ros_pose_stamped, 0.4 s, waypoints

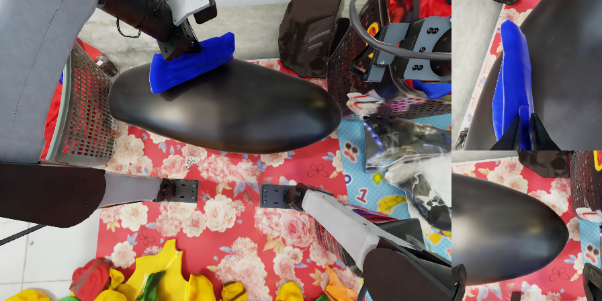R 275 -257 492, 46 1 -89, 2 -100 -1, 98. L 369 101 414, 30 -46 -84, -91 -41 -10, 9. Camera 77 8 738, 13 2 -99, 5 -100 -1
right_pose: {position: {x: 0.2754, y: -0.2573, z: 0.4916}, orientation: {x: -0.971, y: -0.009, z: -0.238, w: 0.005}}
right_gripper: {position: 0.0982}
left_pose: {position: {x: 0.3693, y: 0.1012, z: 0.4138}, orientation: {x: 0.797, y: -0.532, z: 0.263, w: 0.112}}
left_gripper: {position: 0.0086}

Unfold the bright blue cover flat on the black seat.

left_pose: {position: {x: 0.3879, y: 0.0332, z: 0.4437}, orientation: {x: 0.623, y: -0.714, z: 0.287, w: 0.140}}
left_gripper: {position: 0.0000}
